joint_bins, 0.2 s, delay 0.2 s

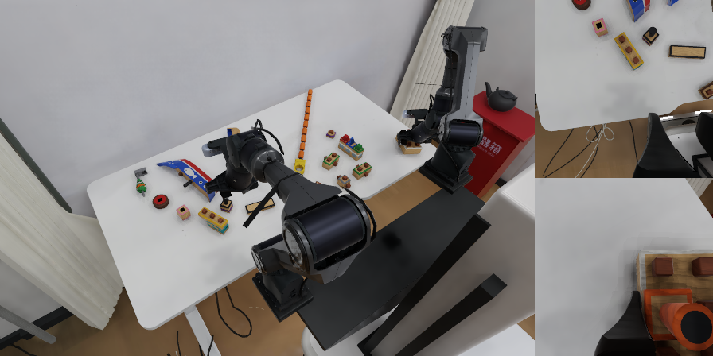R joints -45 140 -24 -12 -50 -4, 204 -480 25, 40 -24 -89, -51 -86 0, 63. L joints -5 54 -32 5 50 0, 193 292 297, 33 1 -94, -17 -98 -7, 37. Camera -257 508 932, 53 -37 -77, -57 -82 0

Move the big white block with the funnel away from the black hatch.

128 129 128 129 126 128 45 128 128 128 128 128 128 74
